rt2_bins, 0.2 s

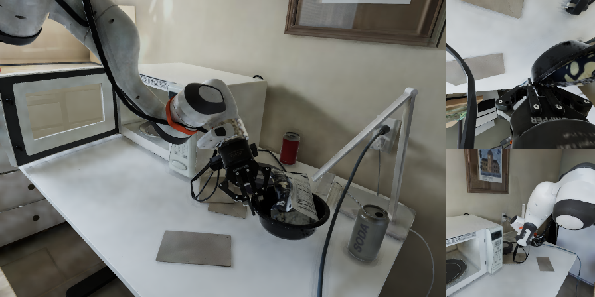R 541 -219 100, -25 -70 -67, 69 -61 38, 14. Camera 58 -508 479, 71 59 -39, 66 -75 7

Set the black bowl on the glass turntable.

0 116 148 130 129 128 141 255
